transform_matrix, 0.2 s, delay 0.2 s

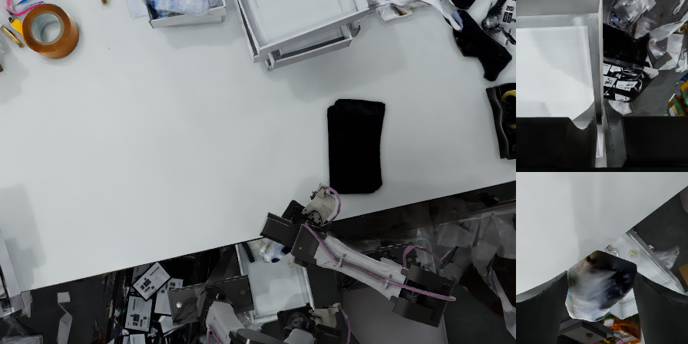R 134 -20 46, 17 -8 -98, -68 -73 -6, 67. L -113 50 -85, -2 2 -100, -100 -1 2, 5. Camera 256 51 1223, 5 -1 -100, -19 -98 0
right matrix: 0.711 -0.683 0.167 0.134 -0.682 -0.728 -0.076 -0.020 0.173 -0.060 -0.983 0.046; gripper: 0.067
left matrix: 0.005 -1.000 -0.020 -0.113 -1.000 -0.006 0.022 0.050 -0.022 0.020 -1.000 -0.085; gripper: 0.005

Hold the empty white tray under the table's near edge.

right matrix: 0.752 -0.638 0.166 0.171 -0.641 -0.766 -0.039 -0.054 0.152 -0.078 -0.985 0.067; gripper: 0.050
left matrix: 0.005 -1.000 -0.018 -0.113 -1.000 -0.005 0.023 0.050 -0.023 0.018 -1.000 -0.085; gripper: 0.000
